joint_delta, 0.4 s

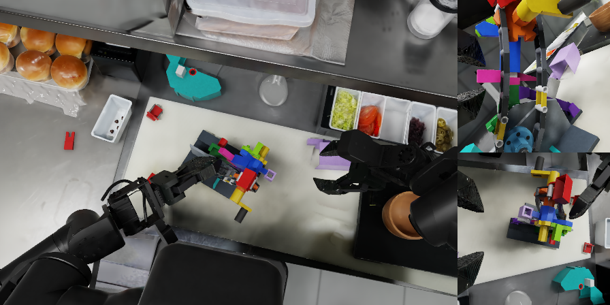R joints -61 -76 58 -133 -41 50 51, 365 -170 282, 5 52 -85, 100 -8 1, 55. L joints 32 46 -13 -135 -102 -9 -8, 344 72 202, 71 -63 -31, 21 61 -76, 32. Camera 153 -9 1110, 23 6 -97, 23 -97 0

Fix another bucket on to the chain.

R500500500500500500500501 L527512515489502510509499
